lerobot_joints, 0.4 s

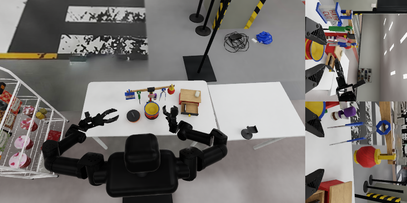R joints -40 -62 84 -115 -73 -14 -53, 538 -231 166, 93 -2 -38, -5 -100 -6, 66. L joints -48 74 -93 -92 75 -41 -46, 436 200 274, 35 -94 0, -94 -35 0, 38. Camera -103 -36 1395, 49 -3 -87, -5 -100 1
{"right_j1.pos": -39.8, "right_j2.pos": -62.0, "right_j3.pos": 84.0, "right_j4.pos": -114.5, "right_j5.pos": -72.6, "right_j6.pos": -14.3, "right_j7.pos": -53.4, "right_grip.pos": 78, "left_j1.pos": -48.3, "left_j2.pos": 74.2, "left_j3.pos": -93.4, "left_j4.pos": -92.1, "left_j5.pos": 75.5, "left_j6.pos": -40.5, "left_j7.pos": -45.9, "left_grip.pos": 46}

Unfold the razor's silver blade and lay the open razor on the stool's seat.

{"right_j1.pos": -44.4, "right_j2.pos": -68.7, "right_j3.pos": 81.5, "right_j4.pos": -117.5, "right_j5.pos": -88.1, "right_j6.pos": -4.1, "right_j7.pos": -49.7, "right_grip.pos": 80, "left_j1.pos": -48.3, "left_j2.pos": 74.2, "left_j3.pos": -93.4, "left_j4.pos": -92.1, "left_j5.pos": 75.5, "left_j6.pos": -40.5, "left_j7.pos": -45.9, "left_grip.pos": 48}
